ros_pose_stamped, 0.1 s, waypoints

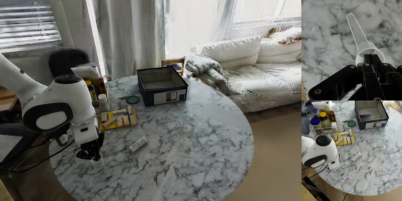R 416 -146 55, 0 0 -100, 96 27 0, 11. Camera 230 -571 602, 65 51 -57, 60 -80 -2
pose: {position: {x: 0.4159, y: -0.1463, z: 0.0547}, orientation: {x: 0.605, y: 0.797, z: 0.000, w: 0.002}}
gripper: {position: 0.0109}

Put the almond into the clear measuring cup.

pose: {position: {x: 0.4151, y: -0.1461, z: 0.0550}, orientation: {x: 0.602, y: 0.798, z: 0.000, w: -0.003}}
gripper: {position: 0.0025}
